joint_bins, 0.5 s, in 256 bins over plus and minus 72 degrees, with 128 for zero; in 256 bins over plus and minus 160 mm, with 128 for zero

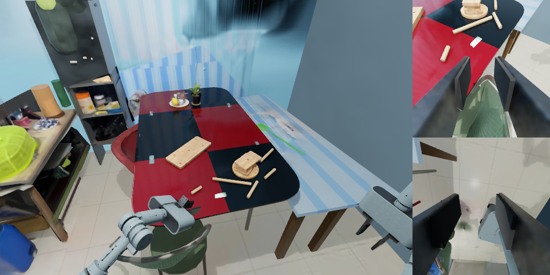R joints 145 -79 -58 -87 -11 128 30, 501 -538 178, -2 7 -100, -93 -37 -1, 44. L joints -114 -92 130 -98 -5 53 3, 642 54 139, 58 -54 -61, -69 -72 -1, 30. Base. Head 0 36. Camera 166 1 836, 81 1 -59, 1 -100 0

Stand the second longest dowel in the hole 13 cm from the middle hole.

128 128 128 128 128 128 128 127 128 128 128 128 128 128 128 89 145 119 130 128 128
